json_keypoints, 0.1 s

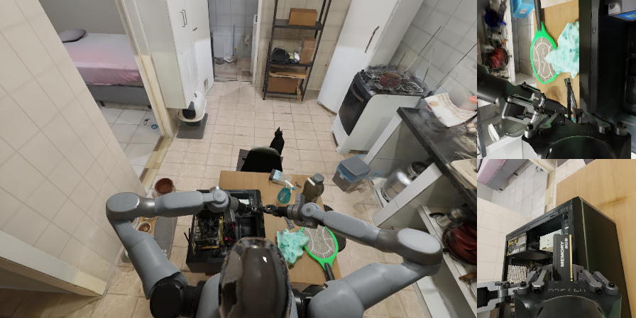R 458 -77 245, 36 67 -65, 4 -71 -71, 33. L 428 -58 265, 21 -68 -70, -6 70 -71, 15. Camera -89 33 1241, 67 3 -74, 6 -100 2
{"right": {"points": [414.6, -157.2, 322.8, 457.2, -58.2, 263.8, 459.2, -95.7, 226.1]}, "left": {"points": [402.2, 23.9, 348.9, 426.9, -45.8, 252.9, 428.9, -70.5, 277.6]}}

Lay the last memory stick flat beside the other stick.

{"right": {"points": [414.9, -157.4, 323.2, 458.0, -63.3, 259.4, 459.5, -91.2, 231.5]}, "left": {"points": [402.7, 27.4, 353.2, 427.6, -41.9, 256.8, 429.6, -67.1, 282.0]}}
